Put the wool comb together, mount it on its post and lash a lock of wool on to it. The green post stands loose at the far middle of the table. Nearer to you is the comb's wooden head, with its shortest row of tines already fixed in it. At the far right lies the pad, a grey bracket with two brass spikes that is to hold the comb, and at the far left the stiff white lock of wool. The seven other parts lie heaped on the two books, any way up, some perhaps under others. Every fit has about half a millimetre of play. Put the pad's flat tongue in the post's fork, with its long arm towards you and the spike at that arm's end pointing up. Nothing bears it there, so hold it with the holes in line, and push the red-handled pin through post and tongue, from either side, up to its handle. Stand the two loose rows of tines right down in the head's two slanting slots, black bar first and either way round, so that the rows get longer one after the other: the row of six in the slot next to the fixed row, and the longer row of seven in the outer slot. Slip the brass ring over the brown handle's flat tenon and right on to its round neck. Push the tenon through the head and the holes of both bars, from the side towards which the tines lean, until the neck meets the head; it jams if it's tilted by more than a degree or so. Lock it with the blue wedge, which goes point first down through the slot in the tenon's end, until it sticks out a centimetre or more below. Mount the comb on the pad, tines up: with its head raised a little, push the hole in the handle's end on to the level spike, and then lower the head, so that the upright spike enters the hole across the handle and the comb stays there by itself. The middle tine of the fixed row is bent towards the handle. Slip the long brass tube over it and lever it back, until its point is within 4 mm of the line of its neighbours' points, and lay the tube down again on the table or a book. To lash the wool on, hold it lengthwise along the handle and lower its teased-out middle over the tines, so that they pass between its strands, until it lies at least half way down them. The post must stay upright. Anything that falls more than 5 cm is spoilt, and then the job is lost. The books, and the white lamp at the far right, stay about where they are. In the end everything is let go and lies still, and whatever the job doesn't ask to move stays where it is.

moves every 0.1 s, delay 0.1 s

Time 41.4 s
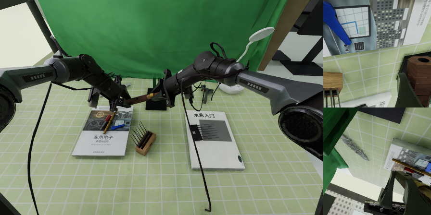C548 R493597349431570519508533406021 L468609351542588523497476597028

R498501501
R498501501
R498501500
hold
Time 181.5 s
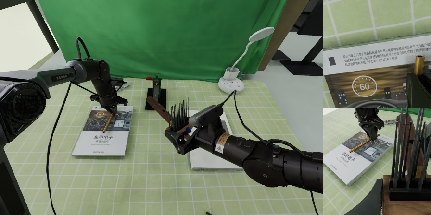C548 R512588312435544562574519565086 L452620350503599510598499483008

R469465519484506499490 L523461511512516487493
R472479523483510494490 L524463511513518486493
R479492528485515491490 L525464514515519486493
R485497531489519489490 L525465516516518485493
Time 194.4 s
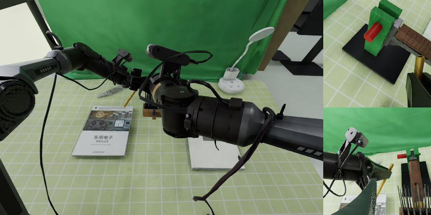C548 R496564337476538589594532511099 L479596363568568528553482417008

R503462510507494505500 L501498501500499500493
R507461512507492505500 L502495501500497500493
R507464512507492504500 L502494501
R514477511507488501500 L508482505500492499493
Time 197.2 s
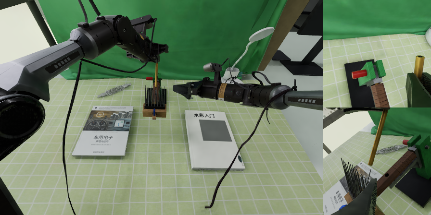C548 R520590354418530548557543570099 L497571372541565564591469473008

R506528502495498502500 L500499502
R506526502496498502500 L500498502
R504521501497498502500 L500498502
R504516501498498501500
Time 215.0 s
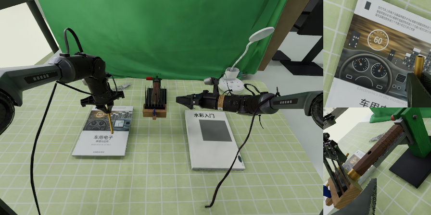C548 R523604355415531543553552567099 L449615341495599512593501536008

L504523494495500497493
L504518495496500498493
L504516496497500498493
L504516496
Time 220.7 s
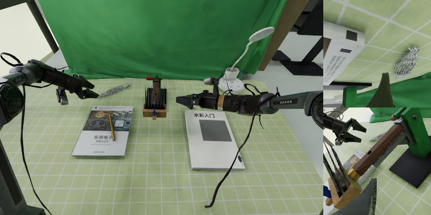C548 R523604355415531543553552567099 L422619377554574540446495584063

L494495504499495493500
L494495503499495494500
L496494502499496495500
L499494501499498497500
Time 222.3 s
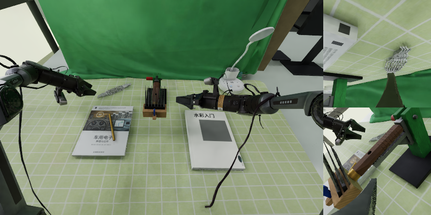C548 R523604355415531543553552567099 L420618378557571542440500580037

L514520511
L514520512
L511517510
L509513509
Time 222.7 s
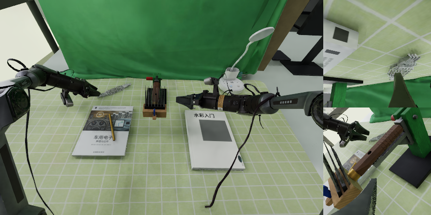C548 R523604355415531543553552567099 L425624381557571542440502580036

L507510509
L506509508
L506508508
L506507508
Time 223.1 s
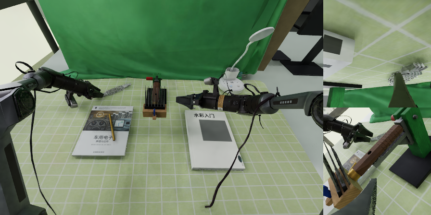C548 R523604355415531543553552567099 L427627382557571541439502580036

L504505507
L504505506
L503505506
L502504506
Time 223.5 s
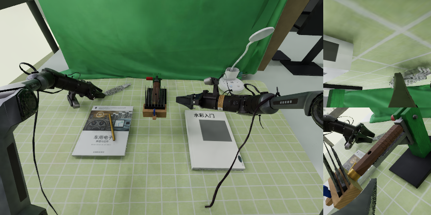C548 R523604355415531543553552567099 L428628383557571541440502580036

L502503505
L501501504
L501501504
L501501504
L501501504
L501501503
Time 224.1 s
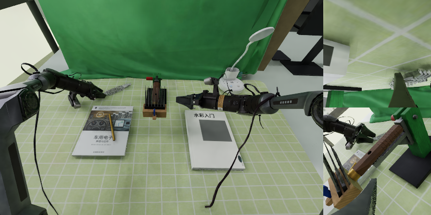C548 R523604355415531543553552567099 L428628384557571542440501580036

hold
hold
hold
hold
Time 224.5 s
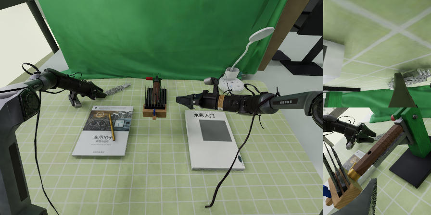C548 R523604355415531543553552567099 L428628384556571542439501579036

L500501500500500500464
L500501500500500500464
L500501499500500500478
L500501499500500500478
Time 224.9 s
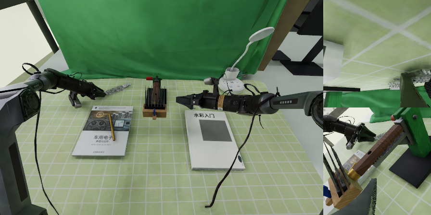C548 R523604355415531543553552567099 L428628384556571543439500579022

L500501499500500500478
hold
hold
hold
hold
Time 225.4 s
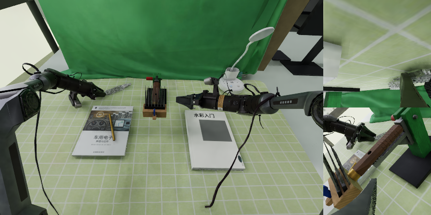C548 R523604355415531543553552567099 L428628384556571543439500579022

L500496499
L500492498
L501482498500501501490
L502473497501502503490
L508468493503507506490
L514467489506512510490
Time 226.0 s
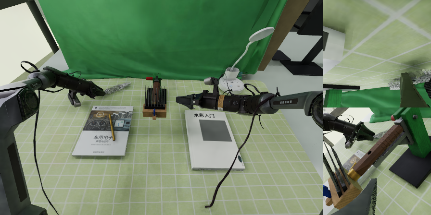C548 R523604355415531543553552567099 L429624384555572543440498580022

L518471485507517512490
L520475483508519514490
L519476483509520515490
L518476483510520515490
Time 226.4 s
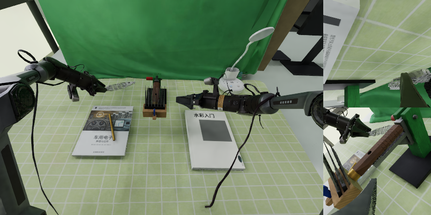C548 R523604355415531543553552567099 L435616380553575539457484589022

L516475485511520515490
L515475486511520515490
L514475487511519515490
L513476487511519515490
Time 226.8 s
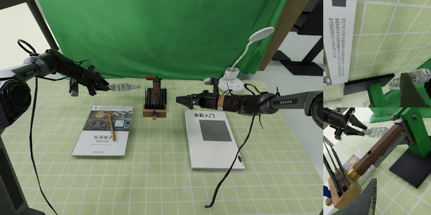C548 R523604355415531543553552567099 L441609376549579537480469593022

L512476487511519515490
L511476488512519515490
L511475488512519515490
L511475489512519515490
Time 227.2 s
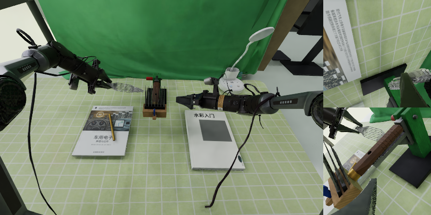C548 R523604355415531543553552567099 L446603372545581537505457590022

L510475489512519515490
L510475490512519516490
L509475490512519516490
L509475491512519515490
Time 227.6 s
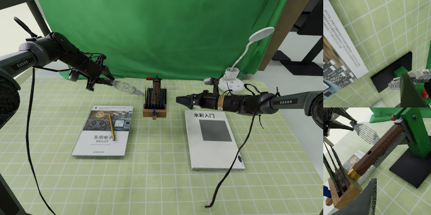C548 R523604355415531543553552567099 L450596369540583538530449580022

L508475491512518515490
L507475491512518515490
L507475491513518516490
L507475492513518516490
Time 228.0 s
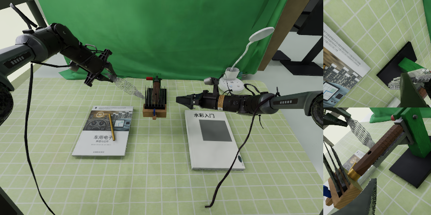C548 R523604355415531543553552567099 L453589367536584541553445565022

L507475493513518516490
L506474494513518515490
L506474495513517515490
L506473495514517516490
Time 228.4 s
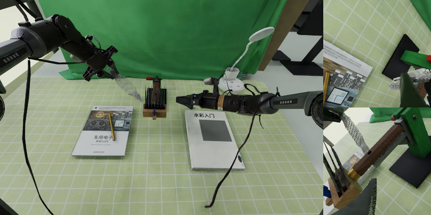C548 R523604355415531543553552567099 L457583364532584545573448545022

L506472495514517516490
L506472496514517516490
L505472497514517516490
L505471497514517516490
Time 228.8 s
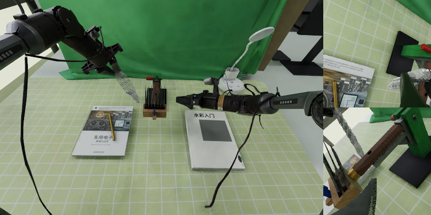C548 R523604355415531543553552567099 L460578362528583548587457524022

L505470497515517516490
L505470497515516516490
L506470497514516516490
L506471497514516517490
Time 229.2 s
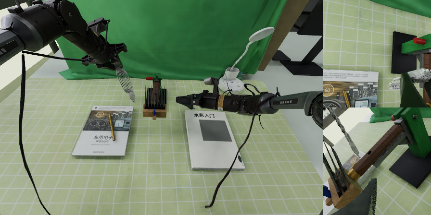C548 R523604355415531543553552567099 L463572360525581553596471501022

L505471497514516517490
L505472496514516517490
L504473496514516517490
L504474496513516517490
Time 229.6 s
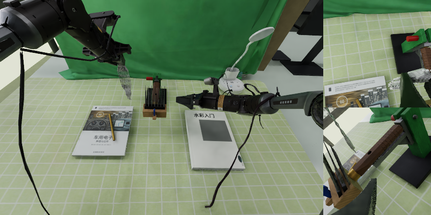C548 R523604355415531543553552567099 L466567359521579557597489479022

L505475497513516517490
L505476497513516517490
L505477496513516517490
L504477495513516518490
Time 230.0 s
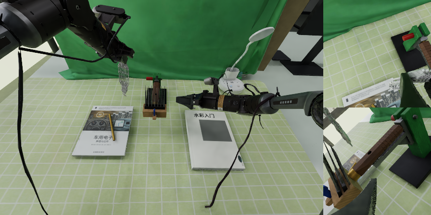C548 R523604355415531543553552567099 L469563357519577561591509460022

L504480496511514516490
L503483496510512515490
L502486497508510513490
L500488498506506508490
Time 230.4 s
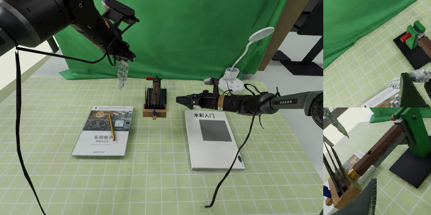C548 R523604355415531543553552567099 L471560355517574565581527448022

L498489500505503504490
L497491500504501501490
L497491500503500501490
L497491501503499500490
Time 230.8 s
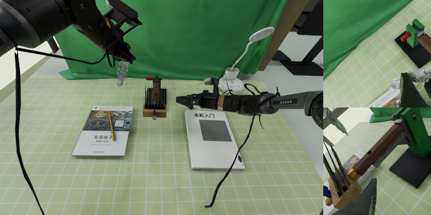C548 R523604355415531543553552567099 L471559354516574565578531445022

L497490501503499500490
L498491501503499500490
L499492501
L500494501
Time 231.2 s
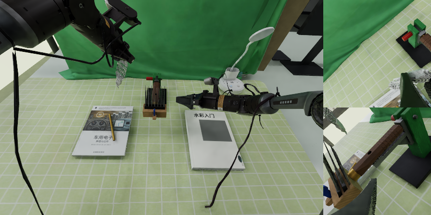C548 R523604355415531543553552567099 L471558354515573566578532446022

L500496501
L500498501
hold
hold
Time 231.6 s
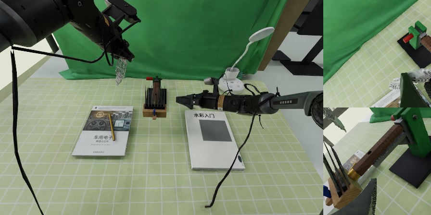C548 R523604355415531543553552567099 L471557355515573567578532447022

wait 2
L503499498502505506490
L506498495504511512490
L507497493505515517490
L507499492506516519490
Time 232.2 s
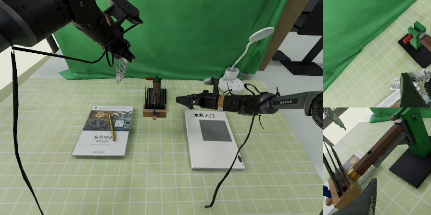C548 R523604355415531543553552567099 L472556354515571569571541442022

L507503492505516520490
L507505491504516520490
L507507491504516521490
L507508491503516521490
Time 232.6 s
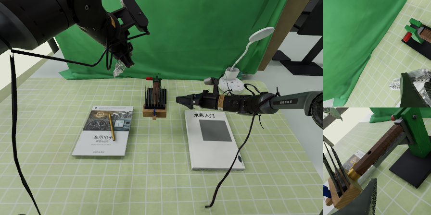C548 R523604355415531543553552567099 L475555351513569571549557435022

L506509491503516521490
L506510491503516522490
L506511491503516522490
L506511491503516522490
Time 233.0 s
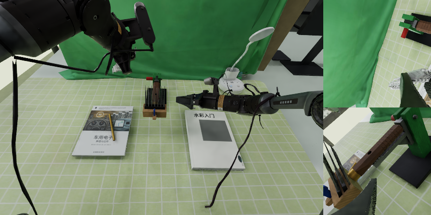C548 R523604355415531543553552567099 L477556349511569572523569431022

L506512491502516521490
L506512491502516521490
L507513491502516522490
L507513492502515522490
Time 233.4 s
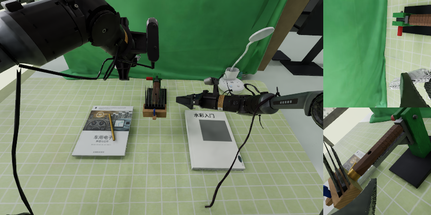C548 R523604355415531543553552567099 L480558346509568572499573432022

L506514492502515522490
L505515491501515522490
L505516491501516523490
L506516491501516522490
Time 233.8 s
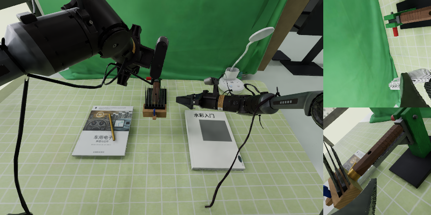C548 R523604355415531543553552567099 L483561344507568573468571438022

L505516491501515522490
L506516491501515522490
L506516492501516523490
L505517492501516523490
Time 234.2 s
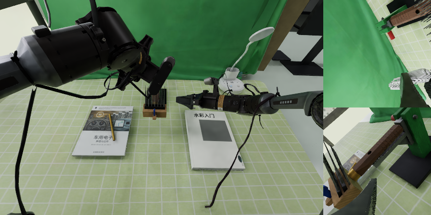C548 R523604355415531543553552567099 L485564341505567574443563447022

L505518492501515523490
L506519492501515523490
L507519492501515523490
L507520492501516524490
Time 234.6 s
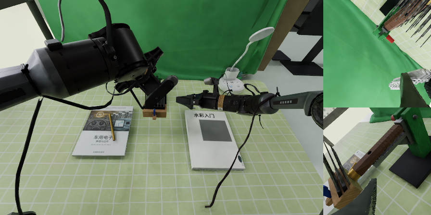C548 R523604355415531543553552567099 L488567338504565575423550461022

L507521492501516524490
L508522493501516524490
L508522493501515524490
L508521494500514523490
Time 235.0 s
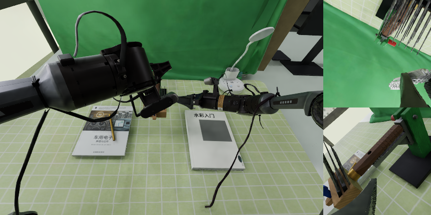C548 R523604355415531543553552567099 L491570336503564577408532477022

L507521494500513522490
L505520494500512521490
L504520494501512521490
L504519494500511519490
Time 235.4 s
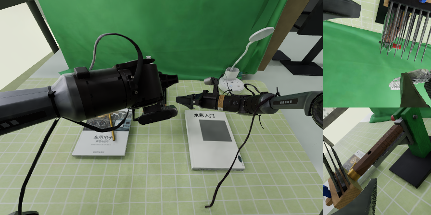C548 R523604355415531543553552567099 L494573334503562578402515491022

L502517496500508515490
L501517496499505512490
L500518496499504511490
L500519496499504510490
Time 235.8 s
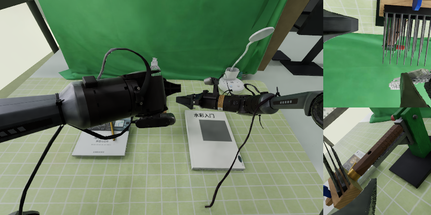C548 R523604355415531543553552567099 L495575333502562579400506498022

L498519496499503509490
L498518496499502507490
L497515497499501506490
L497512499499500505490
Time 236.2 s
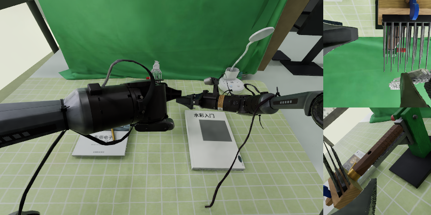C548 R523604355415531543553552567099 L495577332502561579400502502022

L497511499499499504490
L497510499498499504490
L497511499498500504490
L497509499499500504490
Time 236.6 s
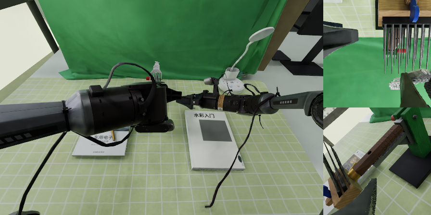C548 R523604355415531543553552567099 L495578332502562579400501501022

L497507499499500503490
L498503500
hold
hold
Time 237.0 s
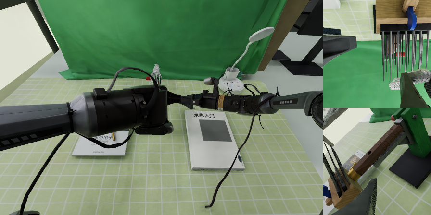C548 R523604355415531543553552567099 L495580332501562578400499502022

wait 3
L499500500
L499501499
hold
L499502499500500501490
L500502498
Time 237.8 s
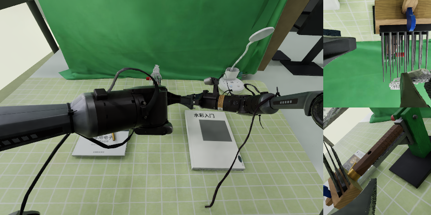C548 R523604355415531543553552567099 L495580332501563578400498502022

L500502498
L500503498
L499503498
L499502498
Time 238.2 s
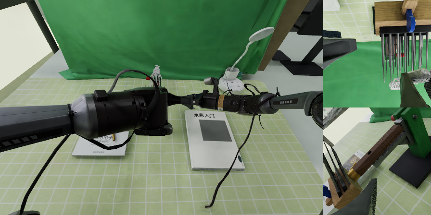C548 R523604355415531543553552567099 L495580331500562578400497503022

L500502498499499500490
L500502498
L499503497499500501490
L499503497
L499504496
L499504496
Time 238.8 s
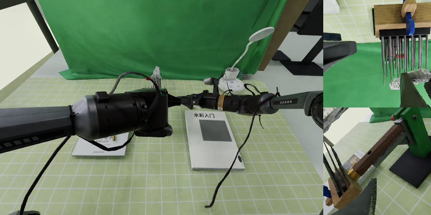C548 R523604355415531543553552567099 L495581331500563578400497503022

L499503497
L499502498
L499501499
L499501499
L499500499
hold
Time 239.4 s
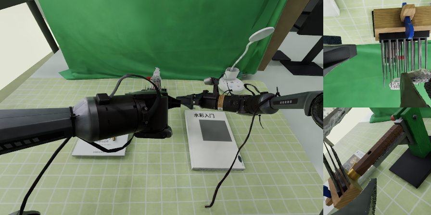C548 R523604355415531543553552567099 L495582330500563578400496503022

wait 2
L499501498
L499502497500498500490
L500502497
hold
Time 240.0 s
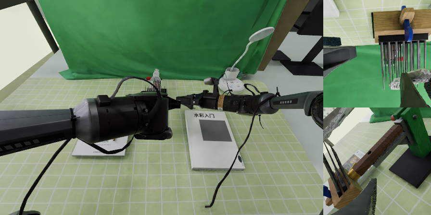C548 R523604355415531543553552567099 L495583329499563577400496502022

L500502500
L500503500
L501504499
L501504499
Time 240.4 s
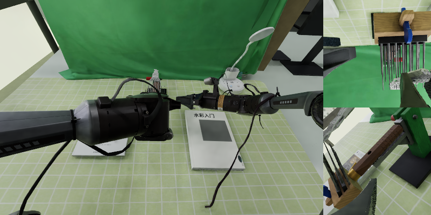C548 R523604355415531543553552567099 L495583329499563577400497501022

L501505499
L501506499
L501508498
L501509498499501500490
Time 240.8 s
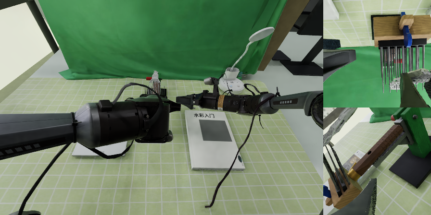C548 R523604355415531543553552567099 L495584328498563577400497501022

L501509498
L502508498498501500490
L502507498
L502507498498501499490
